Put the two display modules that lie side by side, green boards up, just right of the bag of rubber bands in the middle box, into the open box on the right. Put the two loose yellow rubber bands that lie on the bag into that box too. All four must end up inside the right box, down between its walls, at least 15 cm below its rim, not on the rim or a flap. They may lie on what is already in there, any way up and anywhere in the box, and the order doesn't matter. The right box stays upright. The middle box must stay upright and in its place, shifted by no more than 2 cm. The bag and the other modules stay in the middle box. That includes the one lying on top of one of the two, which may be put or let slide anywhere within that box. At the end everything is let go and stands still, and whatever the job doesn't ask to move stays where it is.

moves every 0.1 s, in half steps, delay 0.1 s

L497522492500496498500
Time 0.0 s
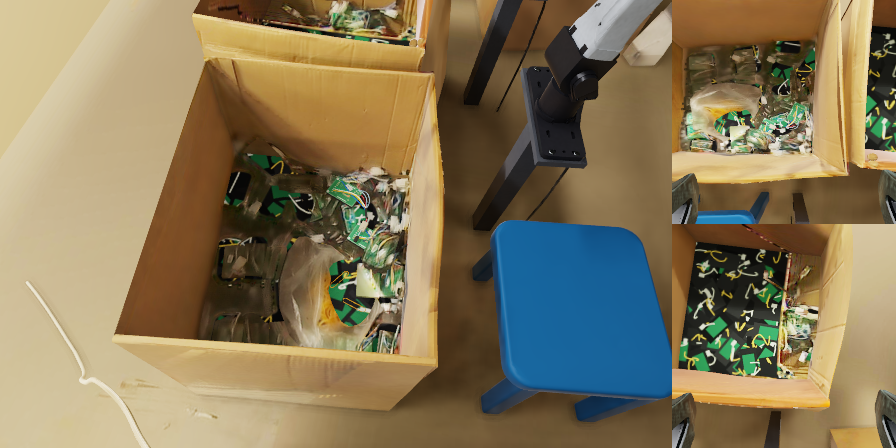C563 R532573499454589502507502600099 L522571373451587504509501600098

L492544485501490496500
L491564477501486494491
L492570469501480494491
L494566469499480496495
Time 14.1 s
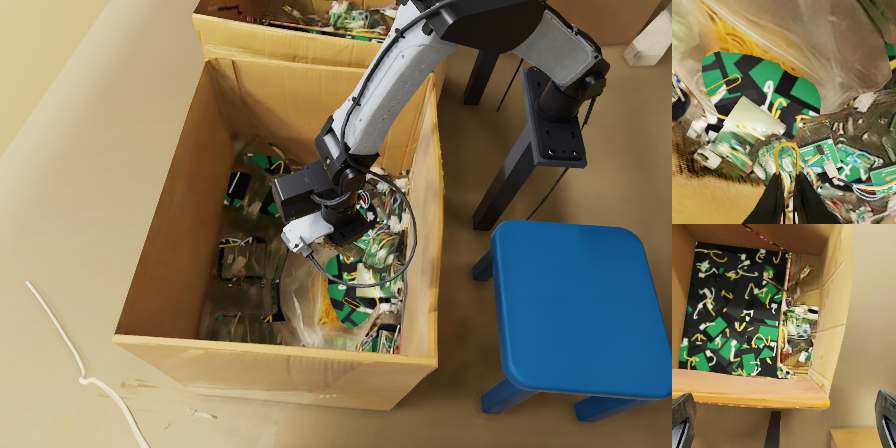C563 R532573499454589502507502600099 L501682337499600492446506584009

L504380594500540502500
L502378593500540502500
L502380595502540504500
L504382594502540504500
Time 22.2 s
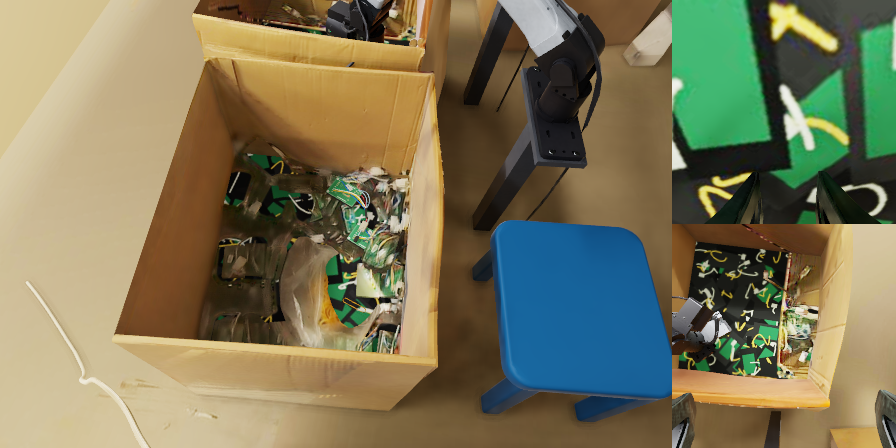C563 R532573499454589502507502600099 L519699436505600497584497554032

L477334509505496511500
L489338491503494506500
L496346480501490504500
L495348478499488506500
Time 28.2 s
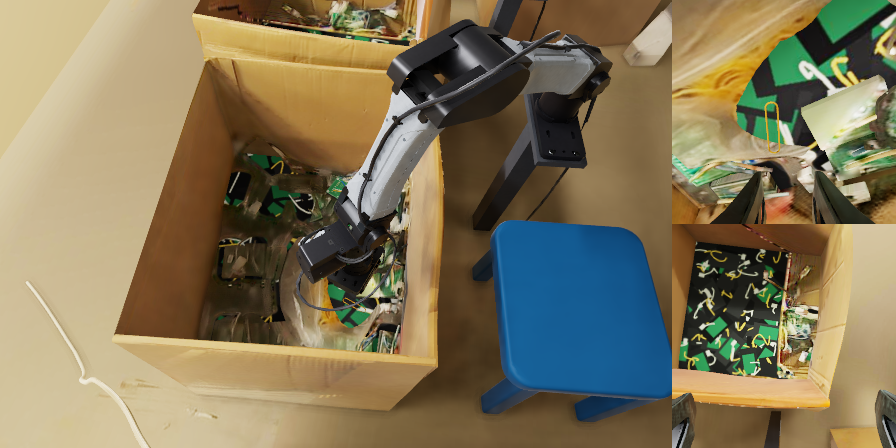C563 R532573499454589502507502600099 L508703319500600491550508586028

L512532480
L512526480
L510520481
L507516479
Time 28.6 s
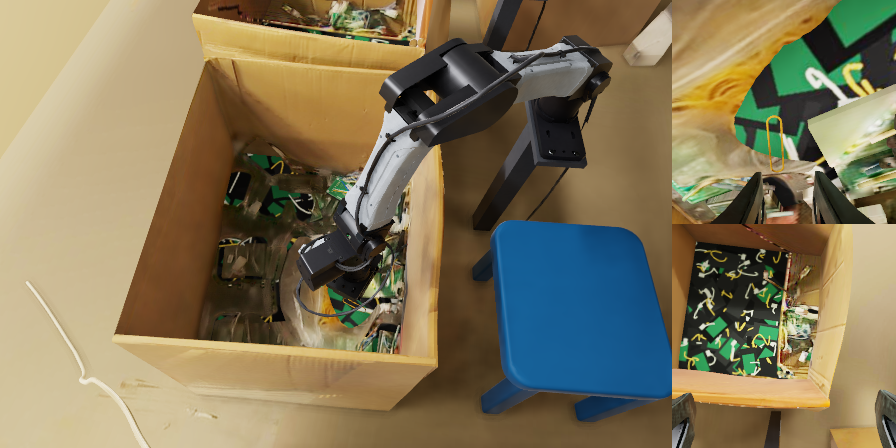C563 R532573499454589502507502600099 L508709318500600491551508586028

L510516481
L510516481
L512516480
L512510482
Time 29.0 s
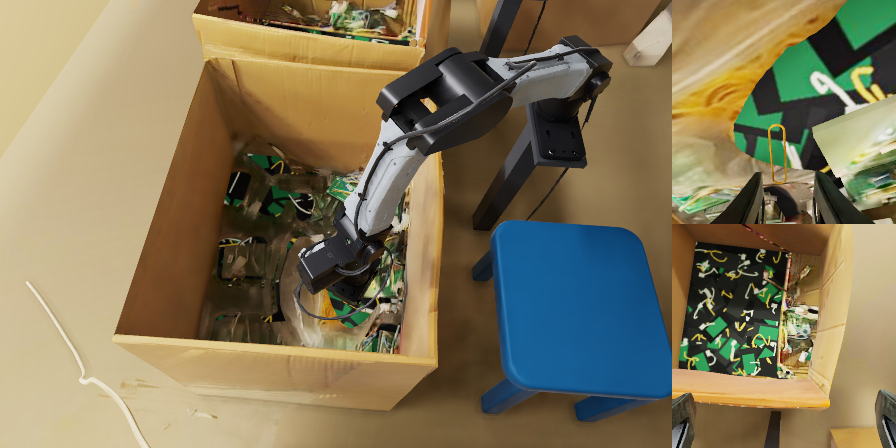C563 R532573499454589502507502600099 L508712317500600491551508586028

L510504483
L508500483
L508500483
L510500485
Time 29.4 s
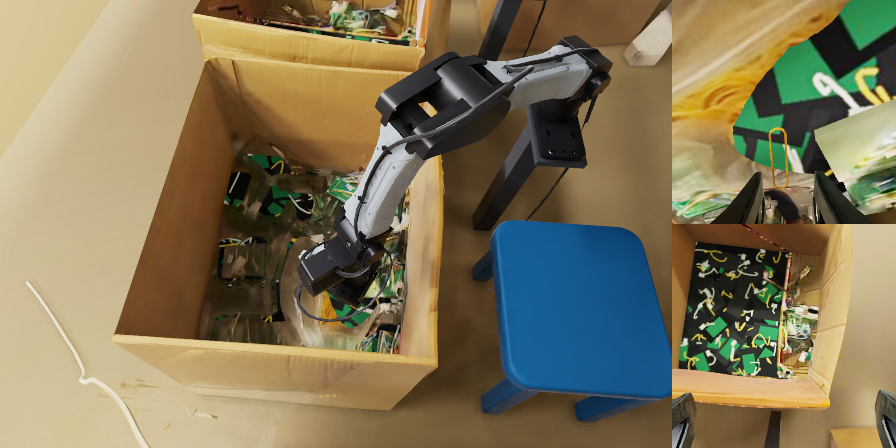C563 R532573499454589502507502600099 L508713317500600491551508586028

L512500486
L511500489
L507500493
L504500498
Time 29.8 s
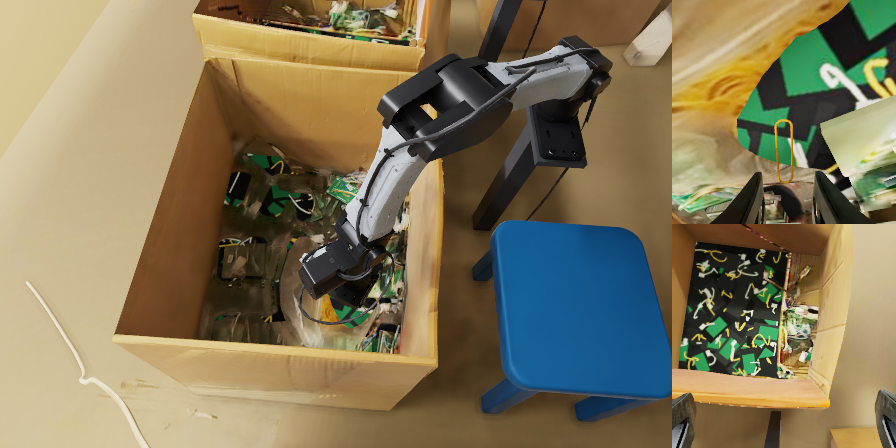C563 R532573499454589502507502600099 L509713315500599489550509586028

hold
hold
hold
L506514499495498507500
L510524499491498511500
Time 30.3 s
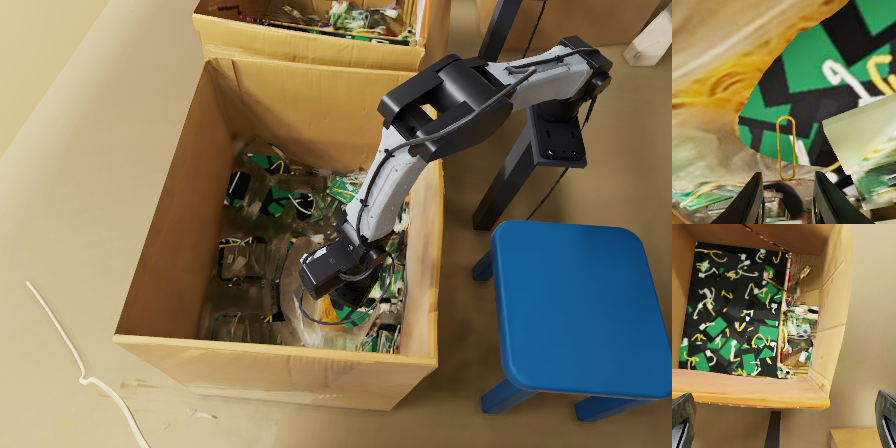C563 R532573499454589502507502600099 L507713314497599487550513586028

L525528509495498505500
L534530516
L526528513
L519524508
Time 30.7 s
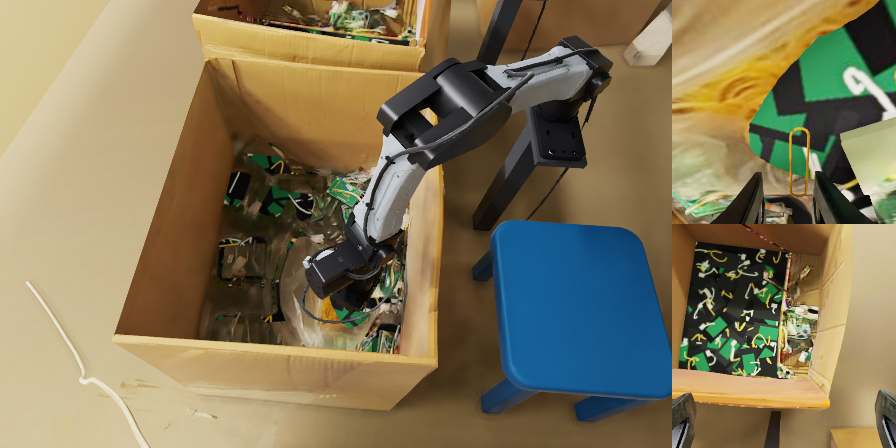C563 R532573499454589502507502600099 L509716314494598483549518586028

L513522504
L506518501
L499516496
L493510493
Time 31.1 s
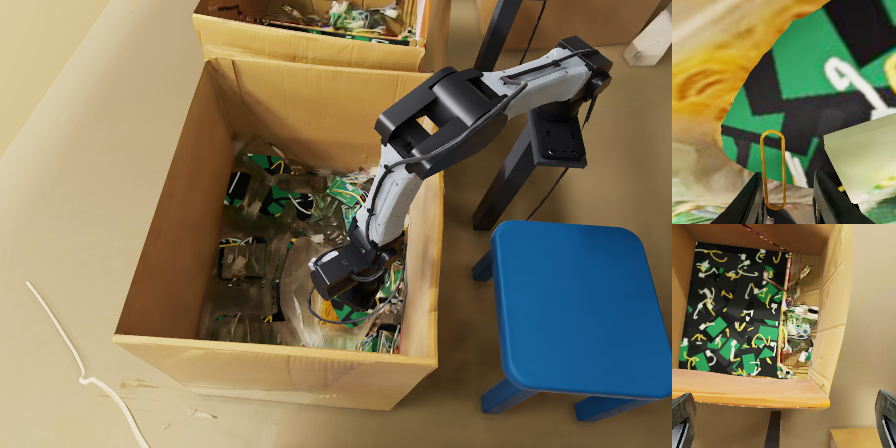C563 R532573499454589502507502600099 L512720315496599485549515586028

L493506495
L493504495
L493504495
L493504495
L493504495
L493504495
L493504495
L493502495
L493504495498500502495
L493504495498500502495
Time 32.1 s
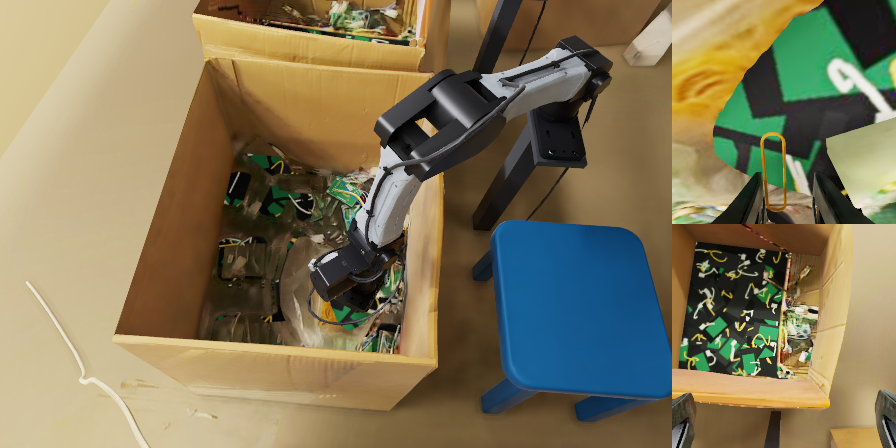C563 R532573499454589502507502600099 L511721315496599484549516586027

L496504497500500502492
L496504499500500502492
L496504499500500502492
L498504498500500502492
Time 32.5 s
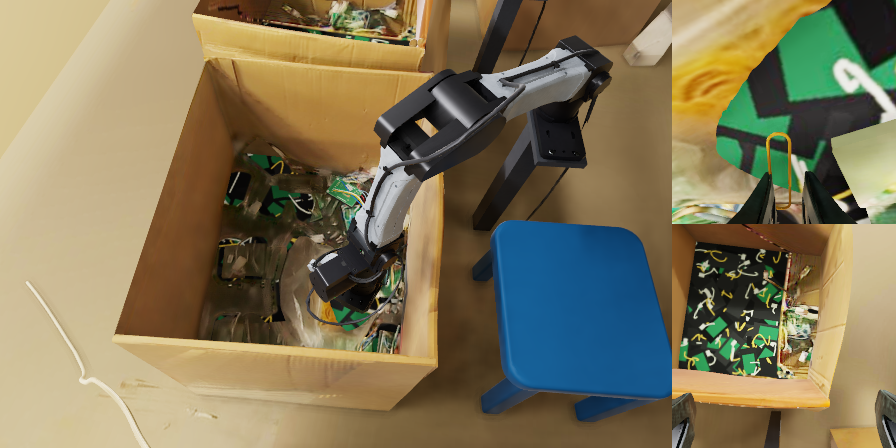C563 R532573499454589502507502600099 L511720314496599484549516586017

L498504500500500502493
L500506500500500500495
L500506500500500500495
L500506502502500500495
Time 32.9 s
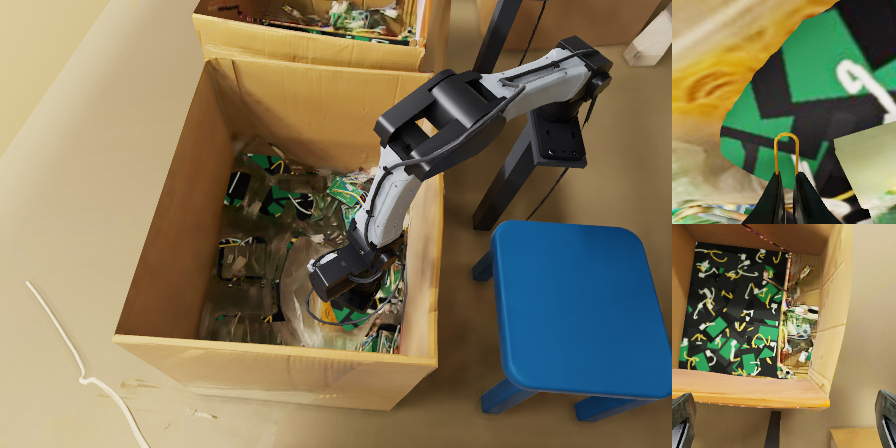C563 R532573499454589502507502600099 L511720314496599483549517586009

L500504502502500500495
L500504502502500500506
L491494493
L480482486
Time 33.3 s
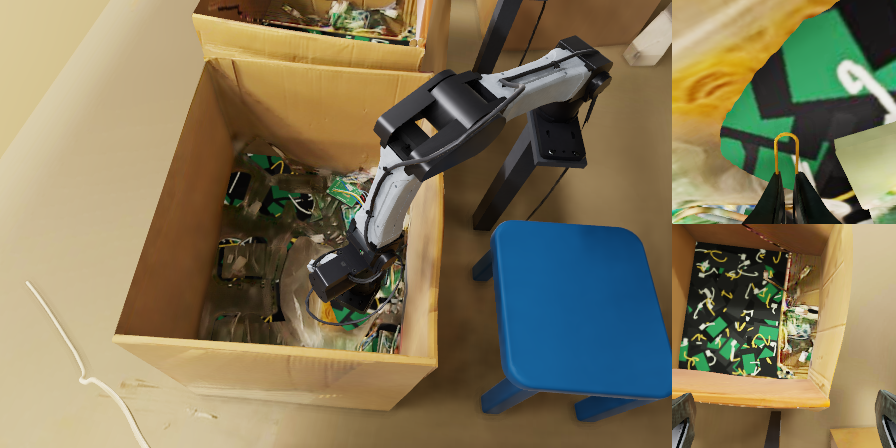C563 R532573499454589502507502600099 L511720314496599484549516586008

L471470477
L462462473
L471448479
L480436486
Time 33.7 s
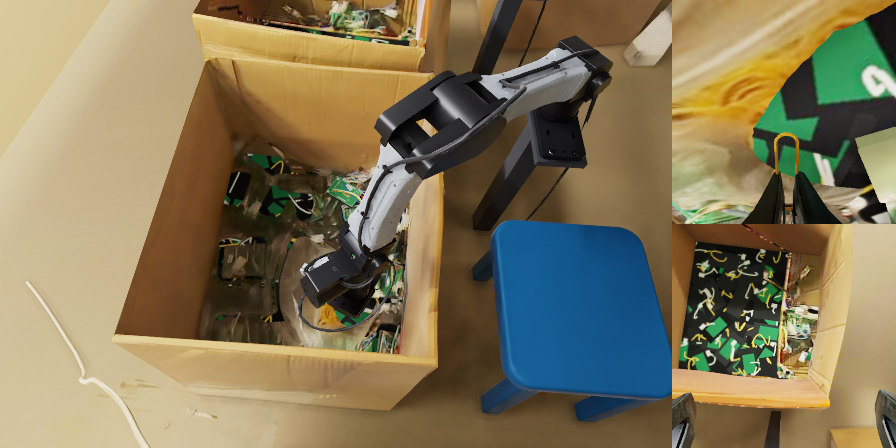C563 R532573499454589502507502600099 L508718311497599484549515586009

L485408492
L481378490495500509500
L478392489495500509500
L481426490495500509500
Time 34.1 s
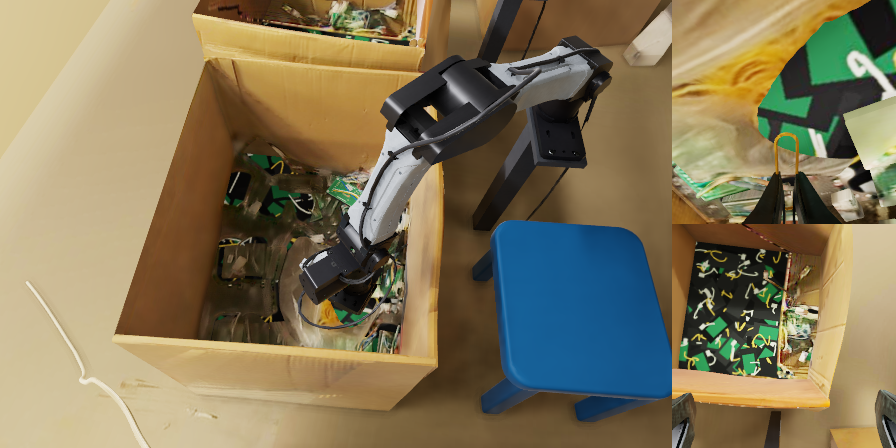C563 R532573499454589502507502600099 L508710311498599485549514586009

L494460499
L503474506
L496472502
L494470499
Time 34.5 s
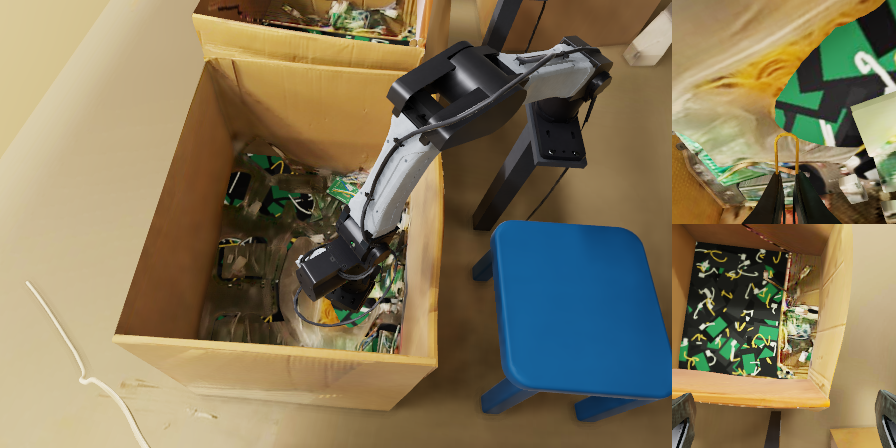C563 R532573499454589502507502600099 L507706311497599484549515586009

L492472497
L489476495
L494486499
L501498504
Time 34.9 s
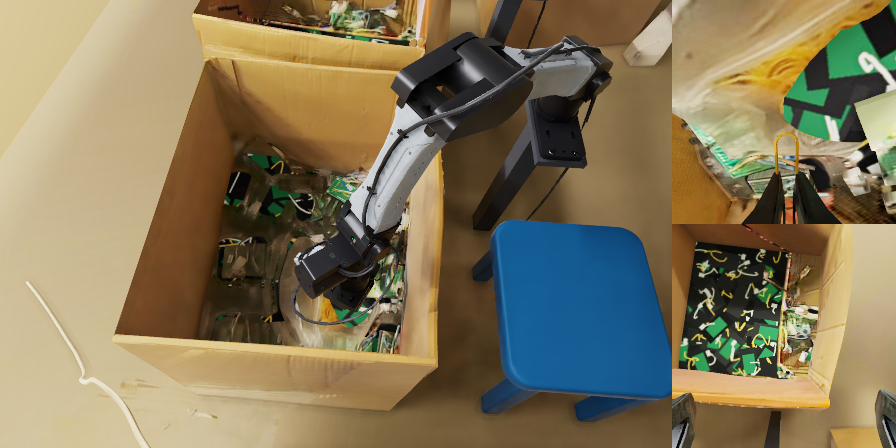C563 R532573499454589502507502600099 L506702310495598483549518585009

L505504507
L503504506
hold
hold
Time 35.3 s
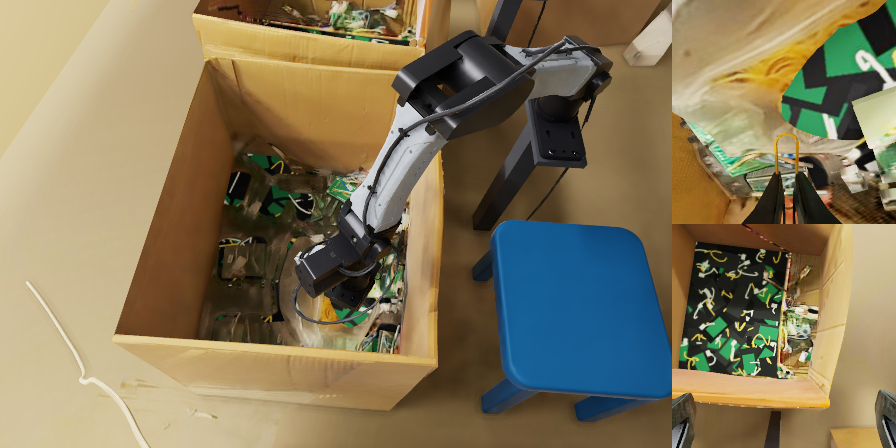C563 R532573499454589502507502600099 L506702310495598483549517586009

hold
L499476506502504500500
L499452508502506500500
L496420531502512500500
L488400548500518502500
L491394574500522502500
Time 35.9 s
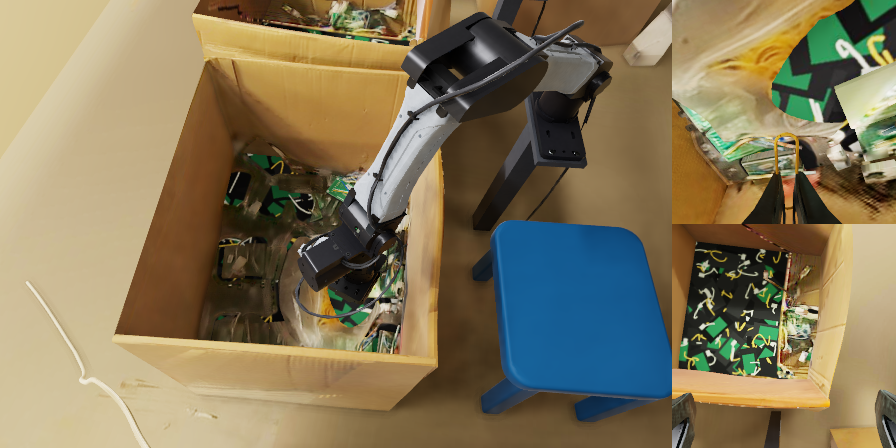C563 R532573499454589502507502600099 L509695313498599485551514585009

L492398594500524502500
L497404603502524500500
L501406601504522499500
L500406599502520500500
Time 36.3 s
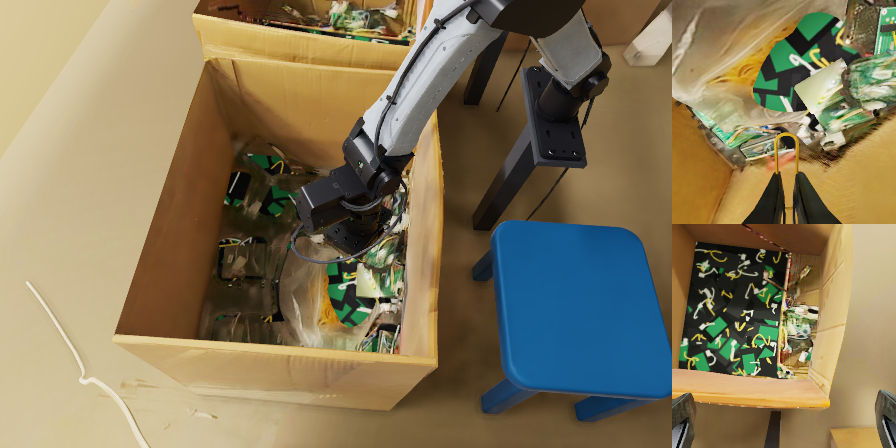C563 R532573499454589502507502600099 L509676328496599486561513578009

L498404597502518500500
L498406599502516502500
L498406599502516502500
L502408598502514502500
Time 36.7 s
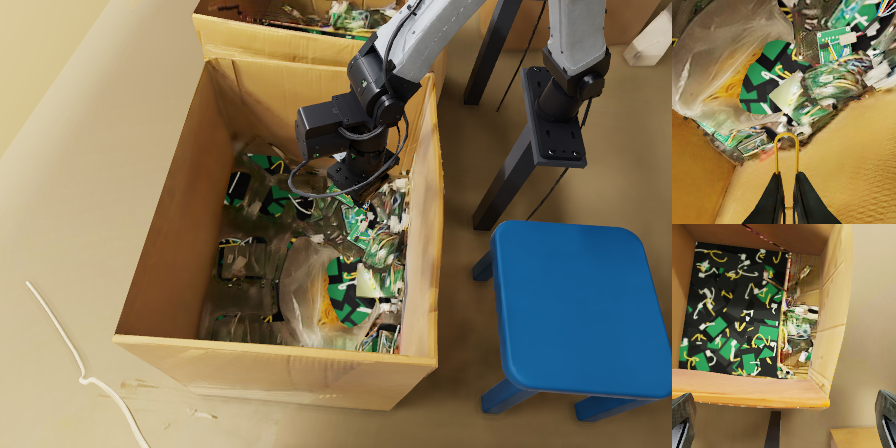C563 R532573499454589502507502600099 L510659344496599488571511570009

L500408599502514502500
L500410599504514501500
L496408599504514501500
L485408603503514506500
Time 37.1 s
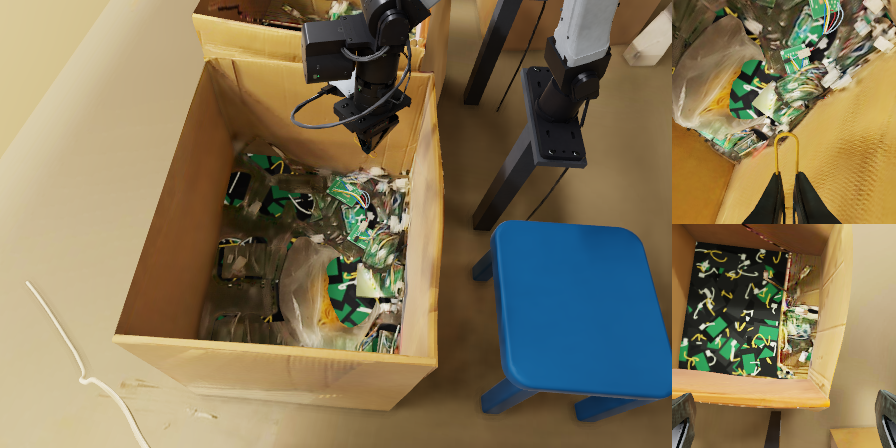C563 R532573499454589502507502600099 L515642363501600491579505560009

L475406608503514510500
L477424602503512510500
L479442591503508508500
L484454585503506506500
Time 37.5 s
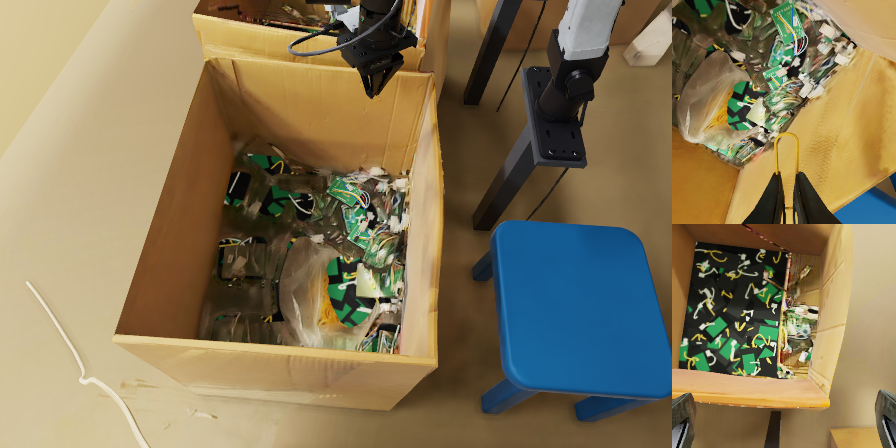C563 R532573499454589502507502600099 L514631378498600491585506552009

L483466561503502506500
L484470565503504508500
L487472574503506506500
L489470590503508506500
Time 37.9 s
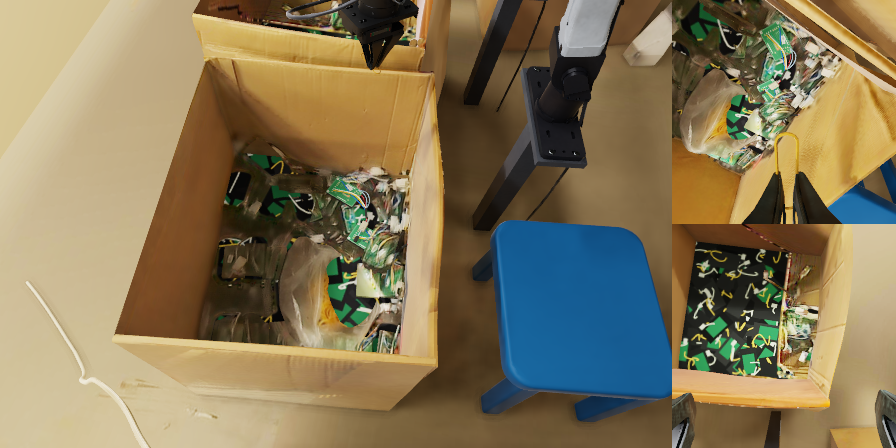C563 R532573499454589502507502600099 L514626388498600492588505548009

L485478570503504506500
L487488570504502503500
L489496576502504500500
L491500592502508500500
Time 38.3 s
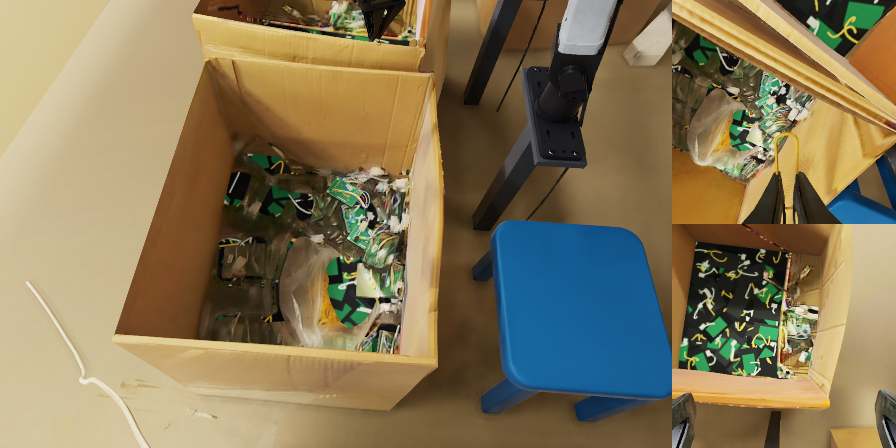C563 R532573499454589502507502600099 L515622400496600493590507543009

L491508574
L493518571502504498500
L492524578501506496500
L493532592501510496500
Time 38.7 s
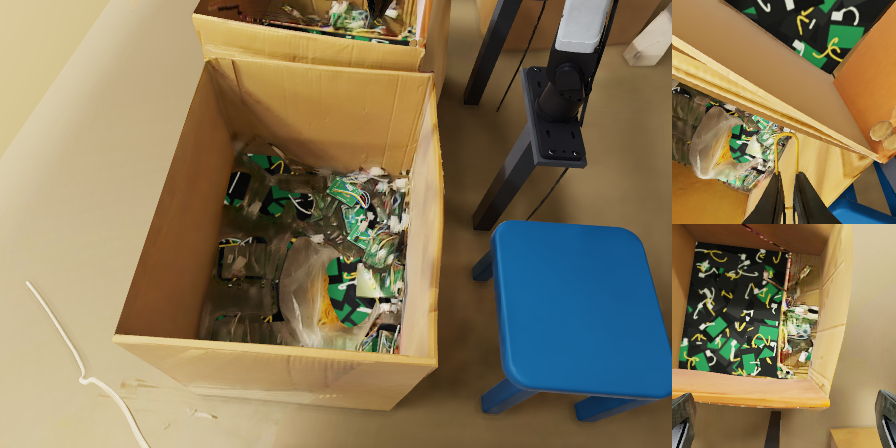C563 R532573499454589502507502600099 L516622411496600494592506538009

L495526571502506498500
L494538565504506498500
L488548568504508499500
L492564578502512498500
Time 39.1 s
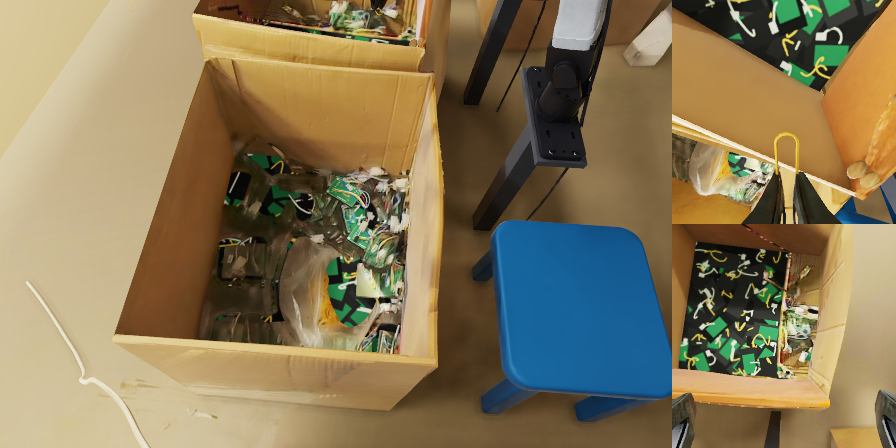C563 R532573499454589502507502600099 L517626421497600496594505532009

L496554561501508496500
L494560551502508498500
L492570547502508498500
L498590547501512496500
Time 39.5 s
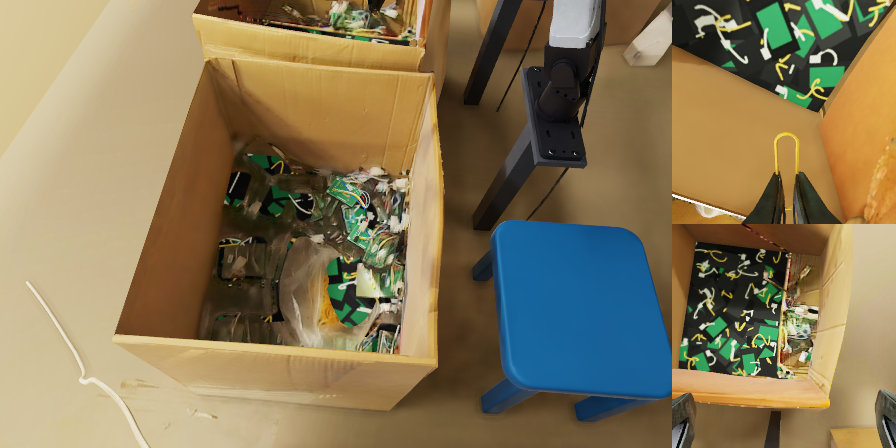C563 R532573499454589502507502600099 L516634430496600498596505527009

L508580531497510492500
L515586520497510490500
L510594519497512492500
L515610520497516490500
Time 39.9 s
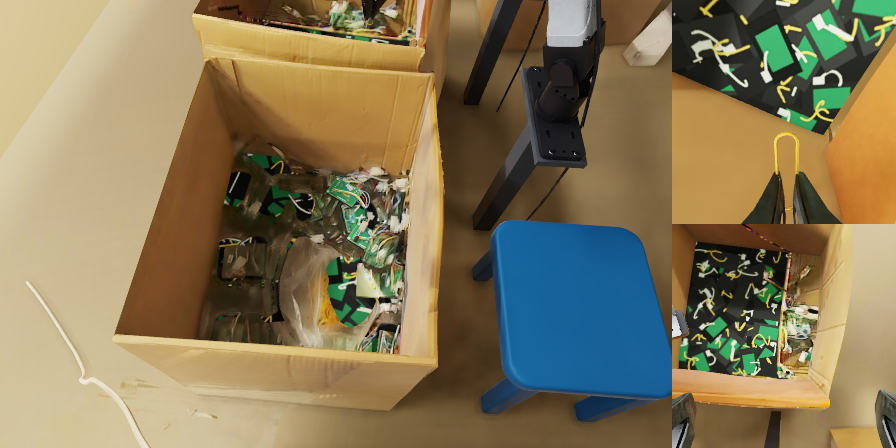C563 R532573499454589502507502600099 L514643436494600500597505524009

L520594512495514489500
L520594512495514489500
L514596516497514492500
L516612518497516490500
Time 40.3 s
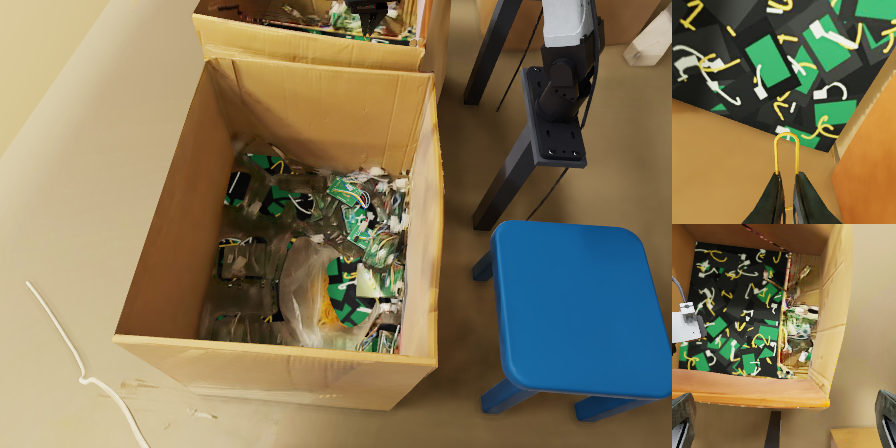C563 R532573499454589502507502600099 L514655438495600501598504519009

L525594509495514489500
L523594509495516489500
L518596514497516492500
L518612514497518492500
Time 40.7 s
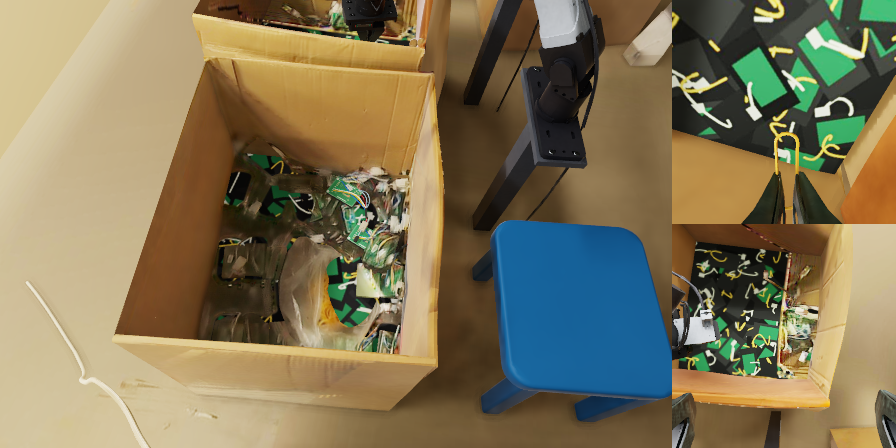C563 R532573499454589502507502600099 L514667441497600501599503513009

L521592507495514491500
L521590503495512493500
L513594508497508494500
L513604506497506494500
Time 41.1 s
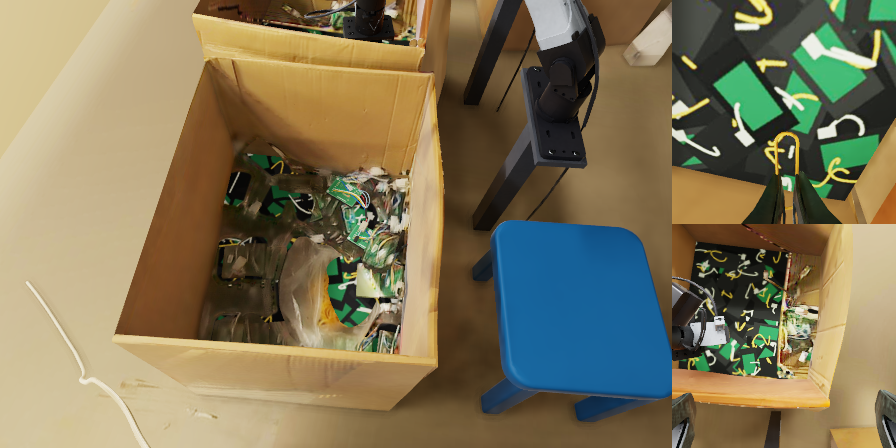C563 R532573499454589502507502600099 L515679442498600501600502509009

L516586502495506493500
L507570507498506496500
L498560516
L498560516
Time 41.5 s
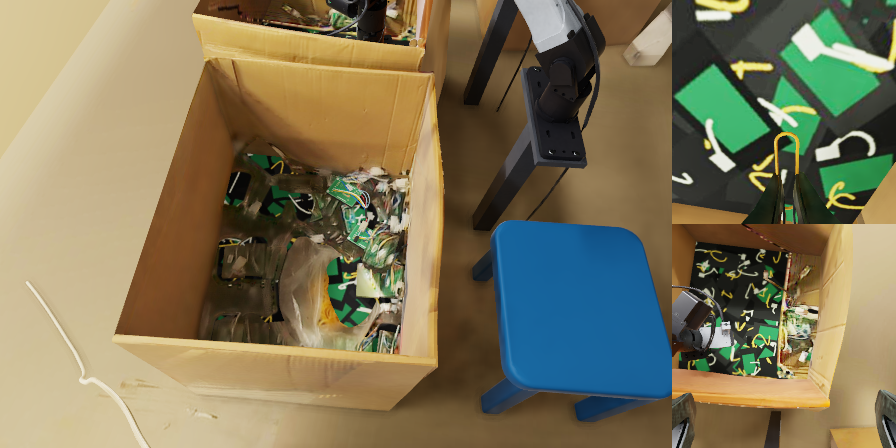C563 R532573499454589502507502600099 L517690441501600499600499508009

L505560509
L505546507
L503542510
L502540512
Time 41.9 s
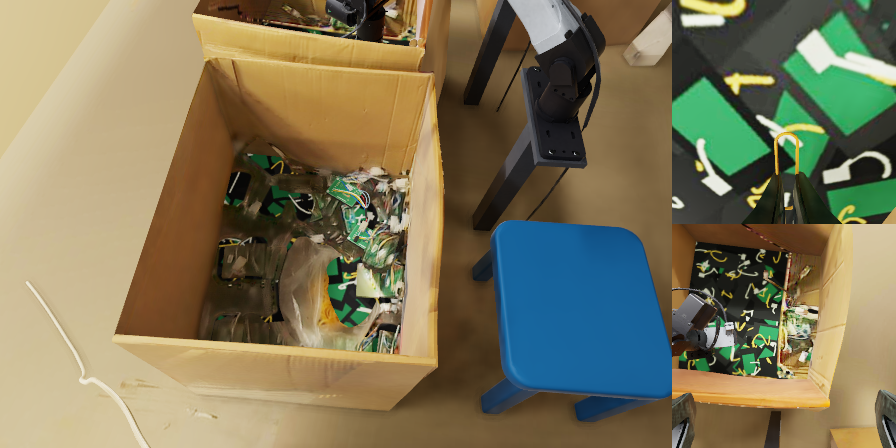C563 R532573499454589502507502600099 L517695441501600499600499508009

L501542510
L505544507
L505544507
L505544507
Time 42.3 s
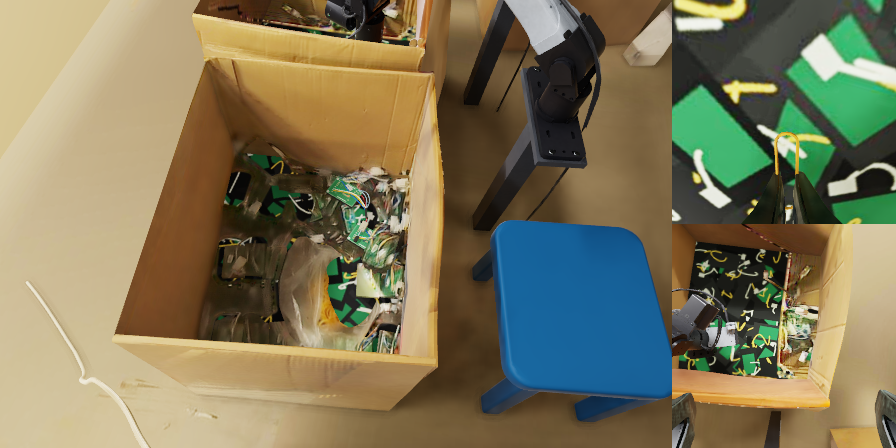C563 R532573499454589502507502600099 L517698442501600500600500508009

L505538507
L505532507
L503528510
L503526510
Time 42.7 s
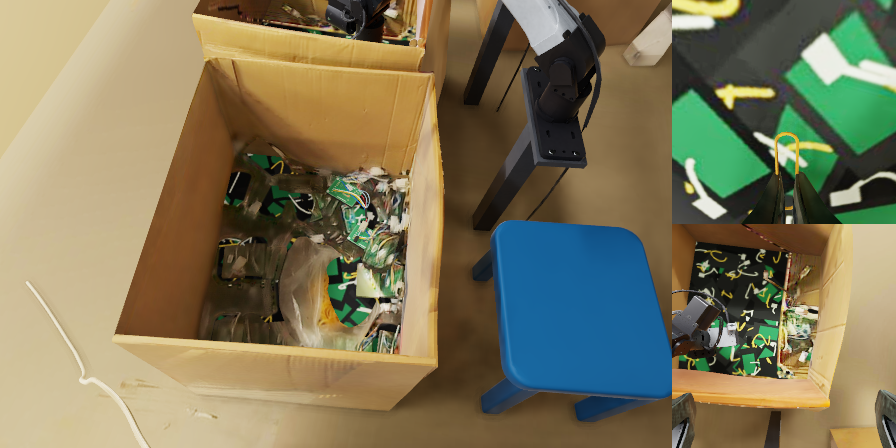C563 R532573499454589502507502600099 L517699441501600499600499508009

L505526507
L505528507
L506522503
L504512503
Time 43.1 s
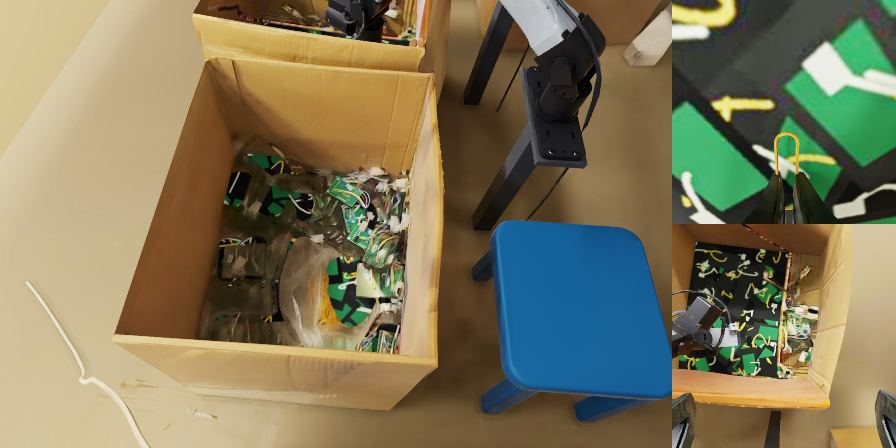C563 R532573499454589502507502600099 L517702442501600499600499506009

L499502504
L497500504
hold
hold
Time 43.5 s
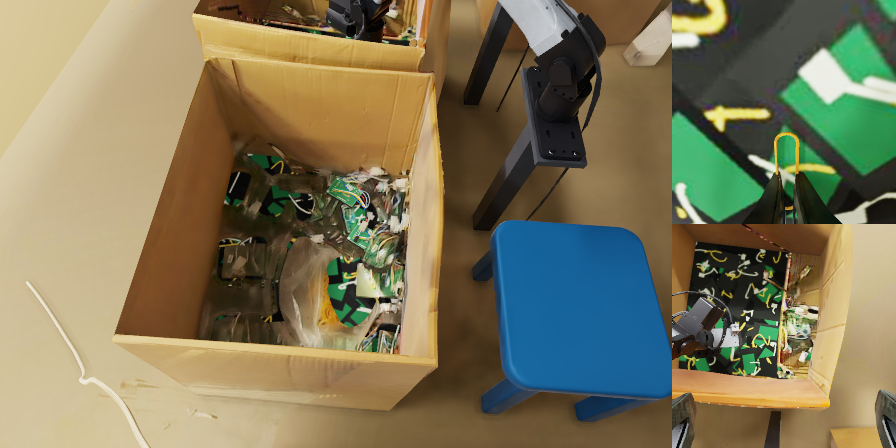C563 R532573499454589502507502600099 L517702443501600499600499506009

hold
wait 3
L500500500500498500524
L502500500500500500524
L500500500500498500513
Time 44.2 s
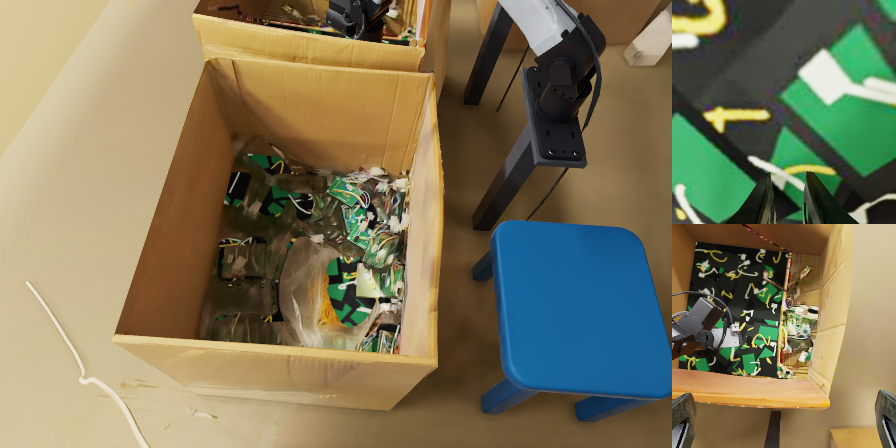C563 R532573499454589502507502600099 L517703443501600499600499506025

hold
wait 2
L498478500
L496456502
L493416505
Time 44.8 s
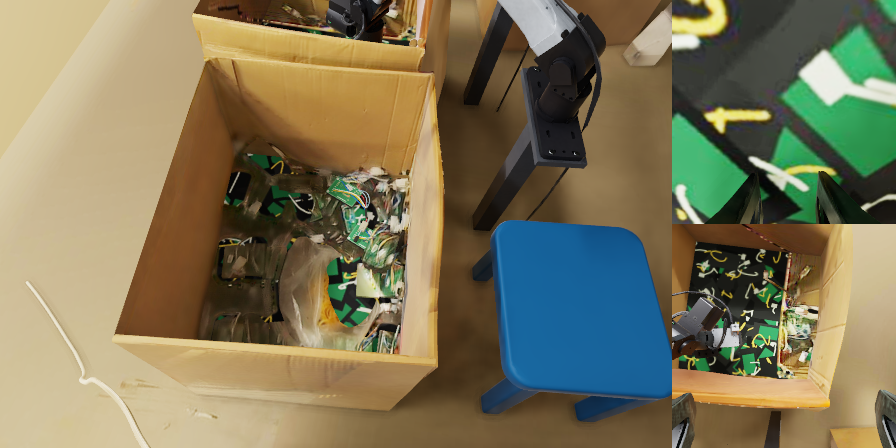C563 R532573499454589502507502600099 L517703442502600499600498506032

L483378512505500505500
L474342517509496509500
L477330513507490509500
L486334498505484505500
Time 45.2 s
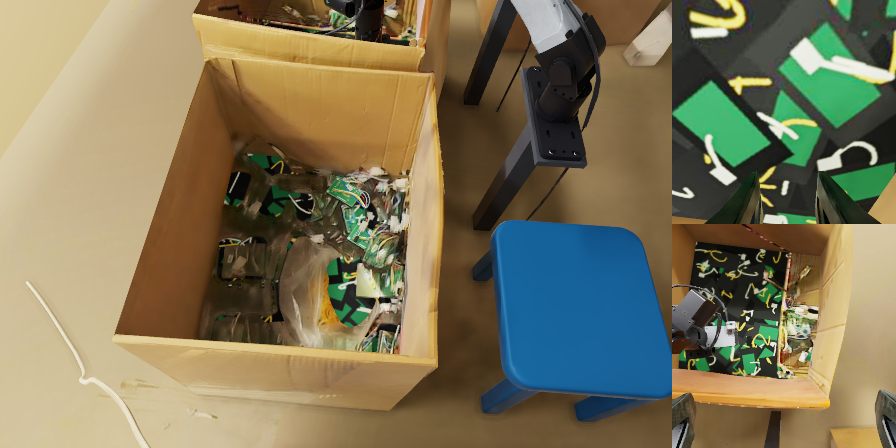C563 R532573499454589502507502600099 L517687443503600498600497506032

L491342489505480505500
L488342487505476505506
L484338488505474507506
L473338479507470509505
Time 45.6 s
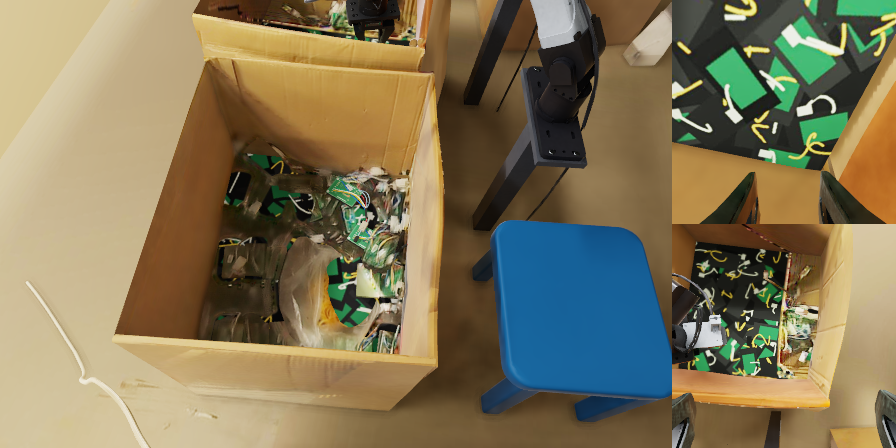C563 R532573499454589502507502600099 L519662441506600496599495514037

L464336472510468513500
L459346447508466513500
L458358427508466513500
L461392416507470511506
